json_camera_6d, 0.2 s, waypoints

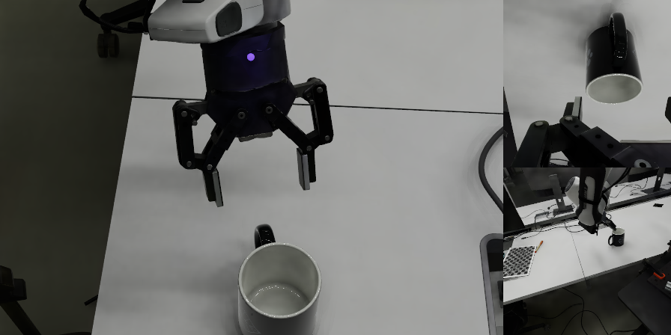R 10 26 759, 12 92 38, 97 -18 13, 81. Camera 806, 0 -54 -84
{"arm": {"position": [0.010, 0.026, 0.759], "rotation": [-0.188, -0.354, 0.916, 0.974, -0.184, 0.129], "gripper": 0.081}}

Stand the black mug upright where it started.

{"arm": {"position": [0.013, 0.025, 0.760], "rotation": [-0.190, -0.356, 0.915, 0.974, -0.187, 0.129], "gripper": 0.080}}
